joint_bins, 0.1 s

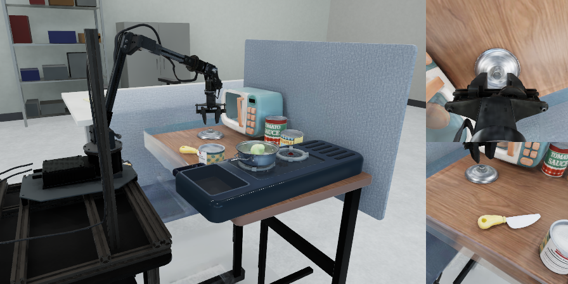R joints 14 21 -1 1 69 -55, 355 88 54, 1 0 -100, -93 37 -1, 34. Camera -82 -849 331, 41 86 -32, 90 -43 0

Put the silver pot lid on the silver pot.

128 129 127 128 129 128 154
